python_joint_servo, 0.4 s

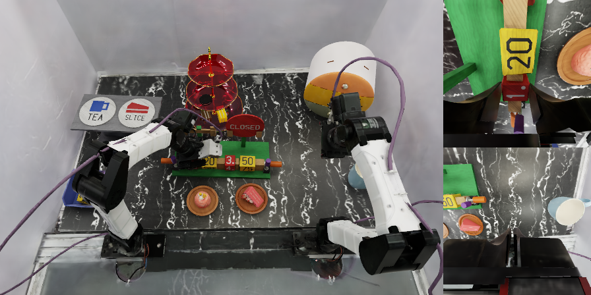R joints 6 64 70 -69 5 10, 220 -294 202, 45 -5 -89, -10 -99 0, 5. L joints -28 98 64 -42 19 61, 280 124 46, 5 -39 -92, -100 2 -6, 47. Camera -189 3 940, 51 1 -86, -1 -100 -2
right.servo_j([0.102, 1.122, 1.216, -1.206, 0.083, 0.172])
right.gripper.move(0.005)
left.servo_j([-0.486, 1.704, 1.108, -0.736, 0.330, 1.066])
left.gripper.move(0.047)

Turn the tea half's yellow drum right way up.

right.gripper.move(0.004)
left.servo_j([-0.482, 1.709, 1.120, -0.752, 0.343, 1.076])
left.gripper.move(0.070)
